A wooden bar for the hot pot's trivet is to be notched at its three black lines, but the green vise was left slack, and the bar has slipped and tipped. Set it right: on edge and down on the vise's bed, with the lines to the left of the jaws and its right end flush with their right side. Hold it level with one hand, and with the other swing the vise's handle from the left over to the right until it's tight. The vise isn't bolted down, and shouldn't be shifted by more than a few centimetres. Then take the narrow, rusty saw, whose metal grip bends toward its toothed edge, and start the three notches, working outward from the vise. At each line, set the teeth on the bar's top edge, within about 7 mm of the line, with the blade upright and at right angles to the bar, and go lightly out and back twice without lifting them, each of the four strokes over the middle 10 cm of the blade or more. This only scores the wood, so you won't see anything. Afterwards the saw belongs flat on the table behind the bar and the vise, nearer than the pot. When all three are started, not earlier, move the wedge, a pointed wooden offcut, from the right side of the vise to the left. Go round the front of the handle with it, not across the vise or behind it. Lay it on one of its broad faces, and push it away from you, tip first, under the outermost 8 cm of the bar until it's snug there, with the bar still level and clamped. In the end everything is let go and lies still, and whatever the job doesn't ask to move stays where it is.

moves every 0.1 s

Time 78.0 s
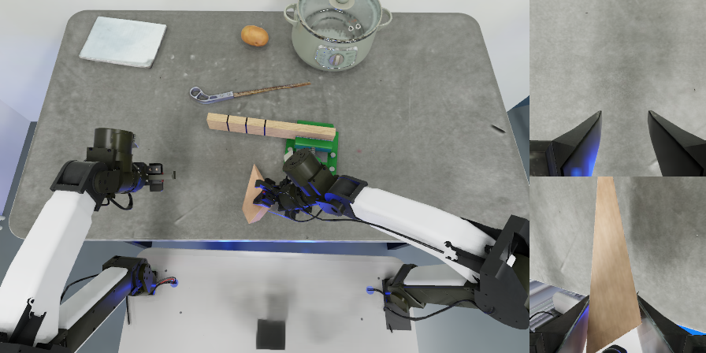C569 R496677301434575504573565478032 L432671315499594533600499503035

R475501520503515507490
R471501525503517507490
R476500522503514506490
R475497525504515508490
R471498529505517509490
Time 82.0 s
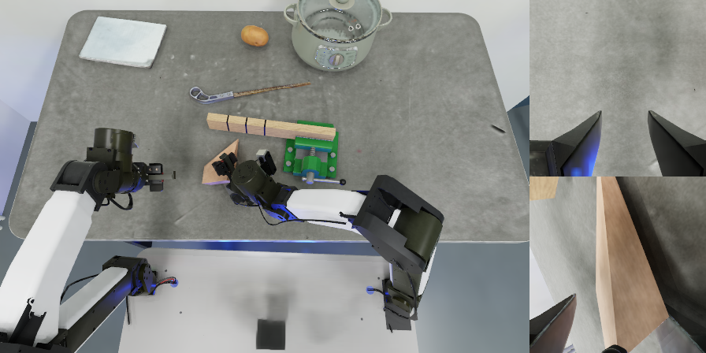C569 R469688325435558549534580452057 L432671315499594533600499503035

hold
hold
hold
hold
R507500495
R514500490
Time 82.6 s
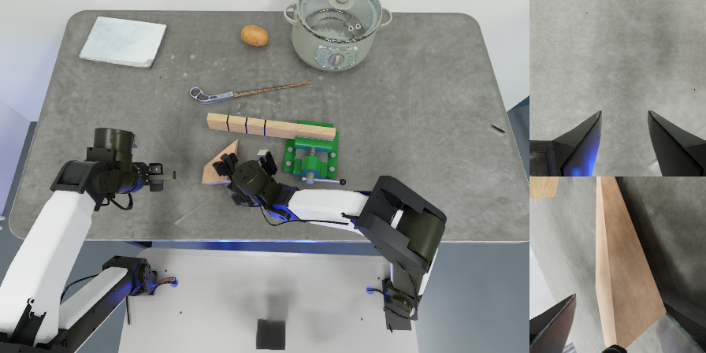C569 R469687325434558549535580452058 L432671315499594533600499503035

R519501487
R519501486
R519499486
R521499485
R523490485499503499500
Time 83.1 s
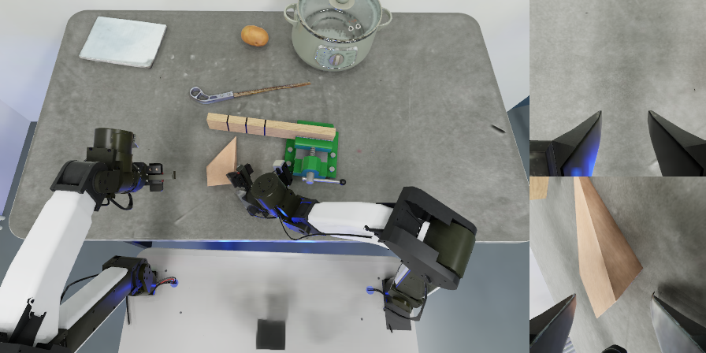C569 R478687318434557548535581452058 L432671315499594533600499503035

R524481485498505498500
R521482487498505498500
R525487487496505496500
R530488486495505495500
R533485486496506495500
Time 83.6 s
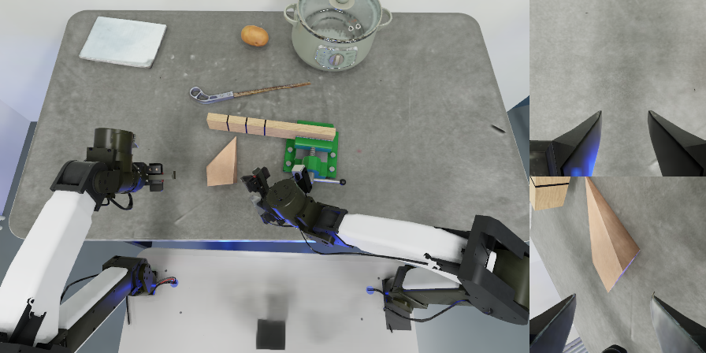C569 R489674310438560550533578447058 L432671315499594533600499503035

R522494491497504495500
R526500493496505495500 L507502499
R533498492496506495500 L514504497
R539494492496507495500 L516504497
R527499495497505496500 L509502499
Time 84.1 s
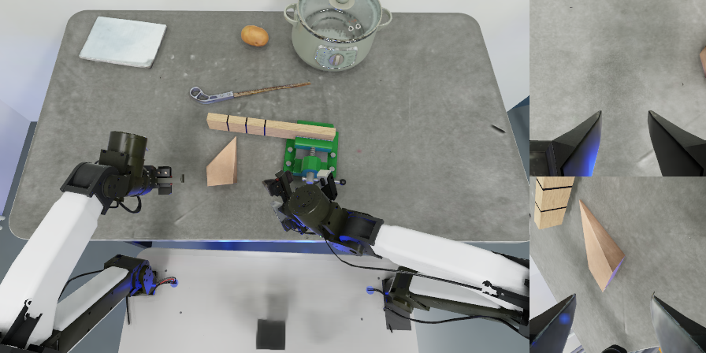C569 R502669306444565551533575442058 L437673313500594533600499502035

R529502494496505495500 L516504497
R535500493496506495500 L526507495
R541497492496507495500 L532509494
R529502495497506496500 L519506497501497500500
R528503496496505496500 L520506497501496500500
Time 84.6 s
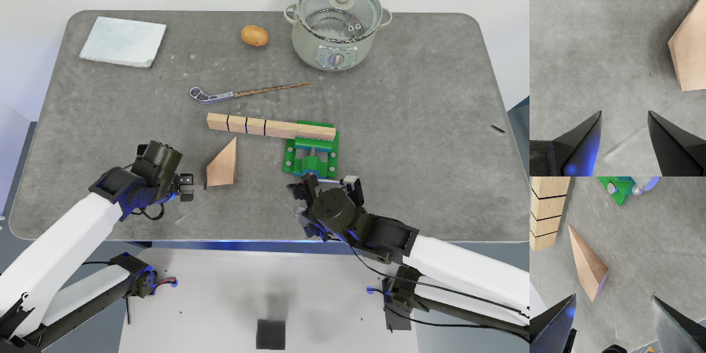C569 R515667303450570552531570436058 L449676310500594533600499501035

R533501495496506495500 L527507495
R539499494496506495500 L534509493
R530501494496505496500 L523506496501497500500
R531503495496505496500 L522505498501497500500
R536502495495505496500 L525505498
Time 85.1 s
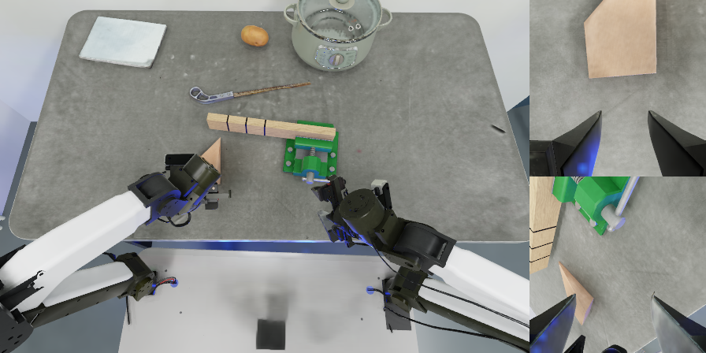C569 R530665301458574552529566430058 L462680307499595532600500502035

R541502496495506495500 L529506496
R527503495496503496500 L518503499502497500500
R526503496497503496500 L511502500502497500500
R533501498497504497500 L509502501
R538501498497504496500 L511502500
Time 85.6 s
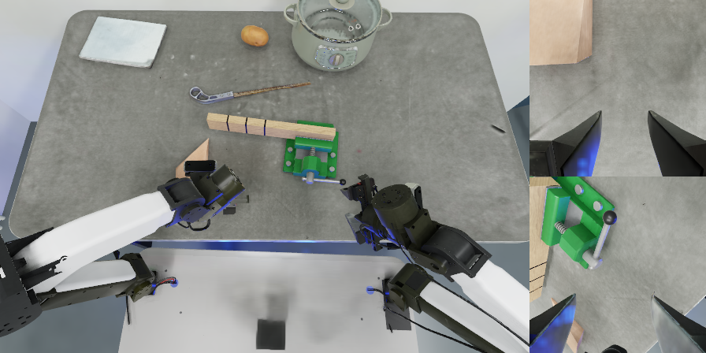C569 R546666300467579551525560424058 L471682305499595533600500503035

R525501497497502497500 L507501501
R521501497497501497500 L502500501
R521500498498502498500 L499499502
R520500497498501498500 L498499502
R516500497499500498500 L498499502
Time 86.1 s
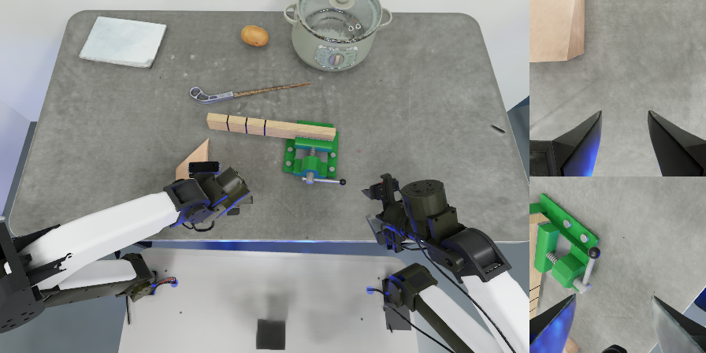C569 R556666299472582549524556420058 L472682305499594533600499504035

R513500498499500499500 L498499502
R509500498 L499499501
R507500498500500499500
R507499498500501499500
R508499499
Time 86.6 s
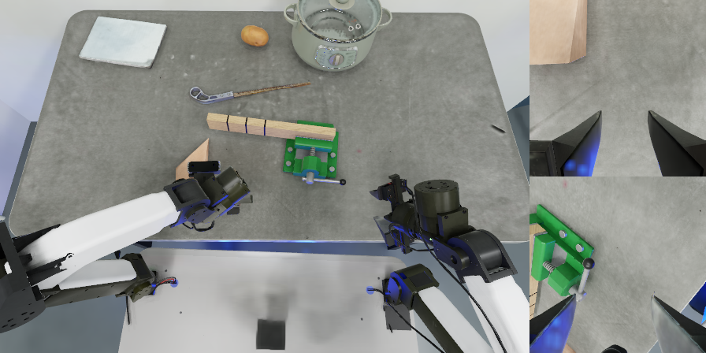C569 R560666299473583548524554420058 L472682305499594534600500504035

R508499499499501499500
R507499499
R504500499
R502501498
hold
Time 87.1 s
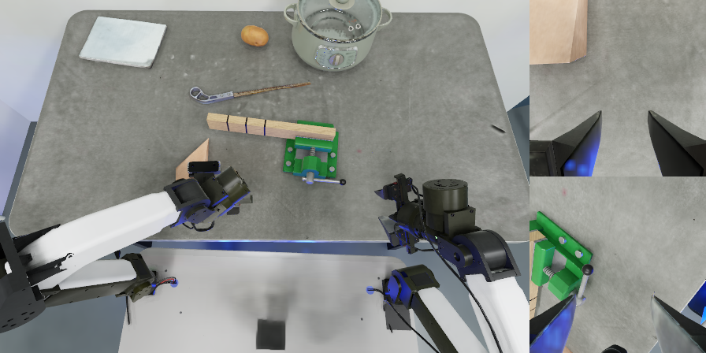C569 R562666299474584548524554419058 L472682305498594534600500504035

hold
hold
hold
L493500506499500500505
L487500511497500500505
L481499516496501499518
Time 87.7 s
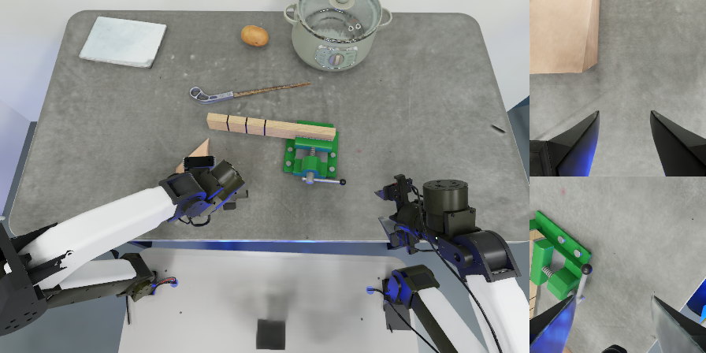C569 R562666298474584548524554419058 L469682307497594533600501506039

L477499519495502498516
L476499521494502498523
L480499520495503499516
L486500513496503499508
L488500510496503499515
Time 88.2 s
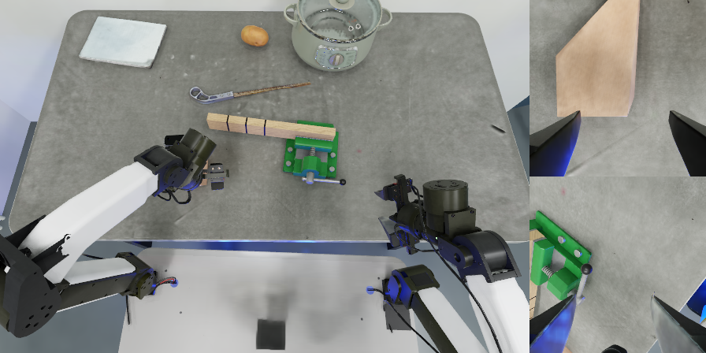C569 R562666298474584548524554419058 L458682317497597526600501507068

L490500509496502498514
L491500508497502498508
L494500506498502498500
L495500505
L498500503498502499500
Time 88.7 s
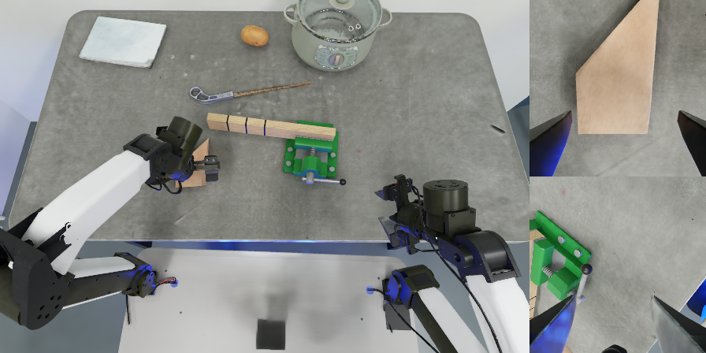C569 R562666298474584548524554419058 L453681321498597522600501507082

L499500503498501499506
L498501504498501498506
L496501504
L497500504
L500500502
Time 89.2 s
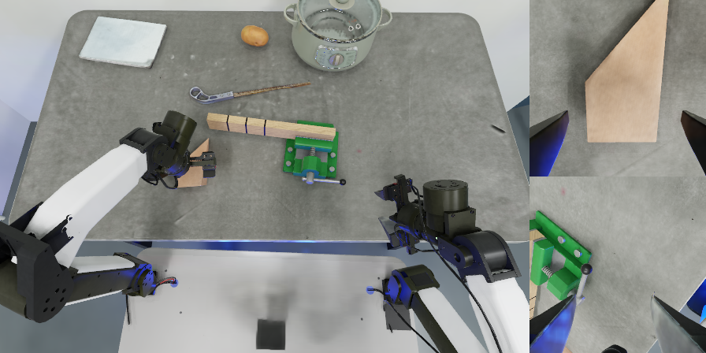C569 R562666298474584548524554419058 L451682323498598521600501507087

hold
L502500500
L502500500
L503500500
L502500500
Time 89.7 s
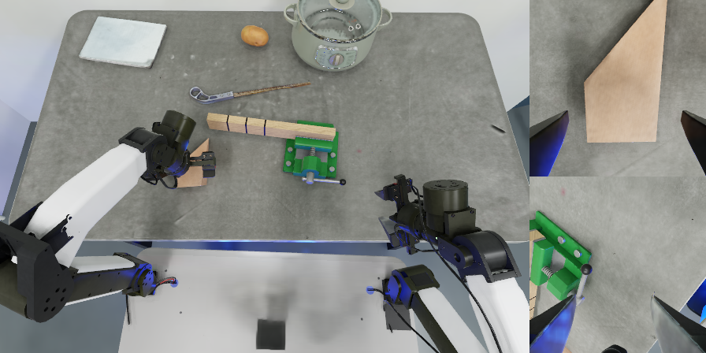C569 R562666298474584548524554419058 L451682323499598520600500506087

hold
hold
hold
hold
L500508502
L501516504
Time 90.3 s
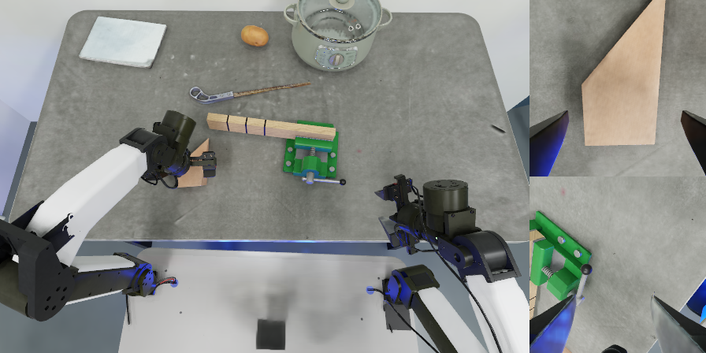C569 R562666298474584548524554419058 L451683324499598520600499506087

L500523504
L500525506
L500522506
L501517505
L500511503
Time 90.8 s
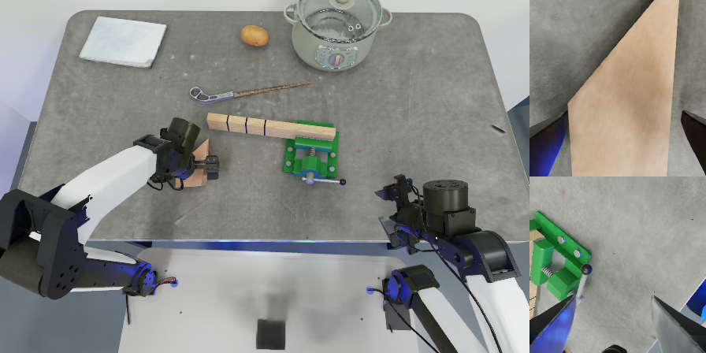C569 R562666298474584548524554419058 L451693326499598520600499506087

L500509502
L500505501
L500503500
L500501499499500500460
L499502499499500501460
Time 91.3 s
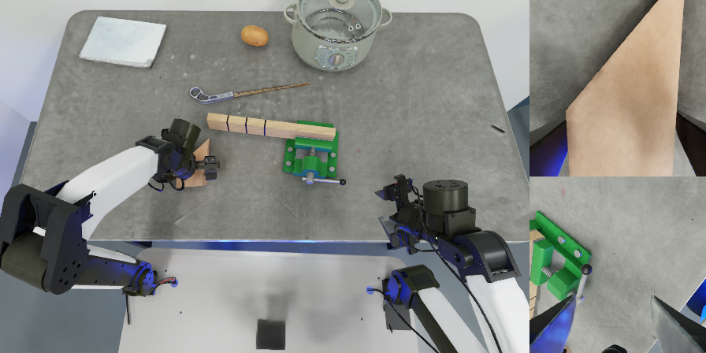C569 R562666298474584548524554419058 L452695326500598521600499506075

L499501498499500501460
L499501498499500501460
L499501498499500501460
L499501498
L499501499
L508499499
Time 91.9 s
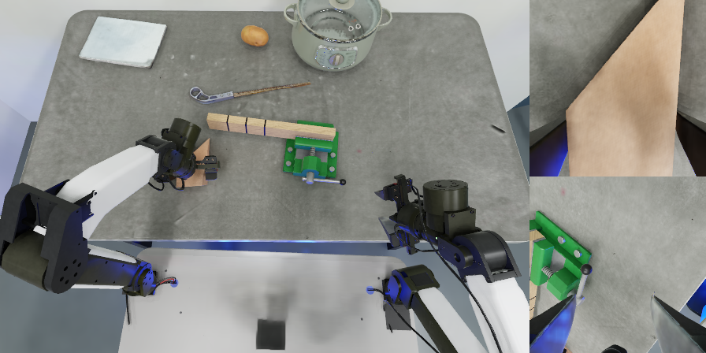C569 R562666298474584548524554419058 L452695326500598520600499506075

L518497499
L529496499500501499490
L533495501
L533497503
L531501503501499499490
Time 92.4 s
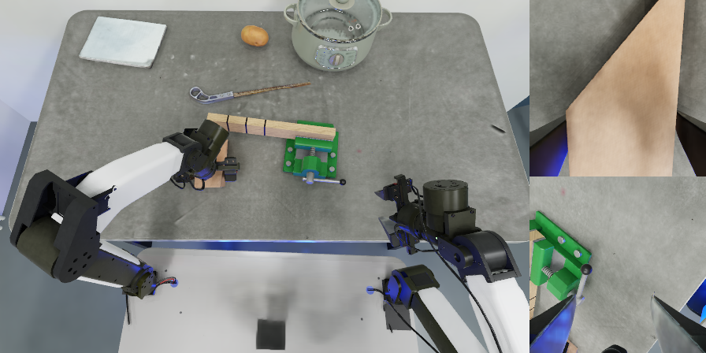C569 R562666298474584548524554419058 L465694325499598519600500503075

L526502502
L522502503
L513501502
L505501501
L502501500500500499514
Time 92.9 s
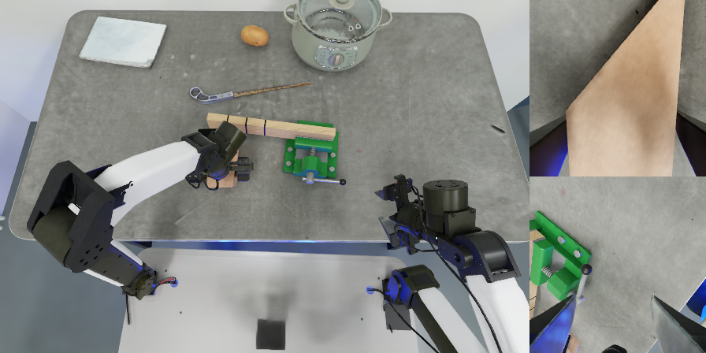C569 R562666298474584548524554419058 L472694326499598520600500503076

L502501500500500499514
L502501500500500499511
L502500501
L502500501
hold
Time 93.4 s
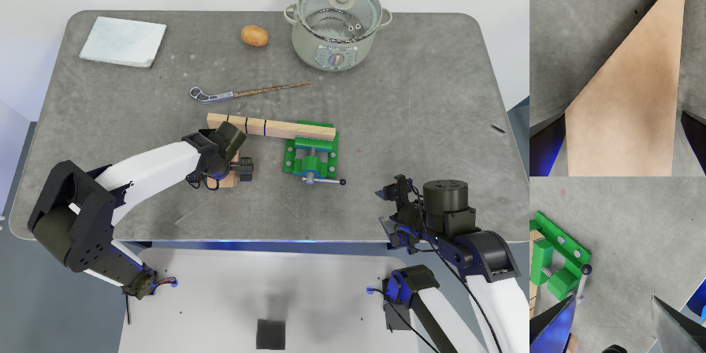C569 R562666298474584548524554419058 L472695326499598520600500503087

hold
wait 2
L501500490503500500500
L501500480505500501500
L501498478507499501500
L501498483507498501500
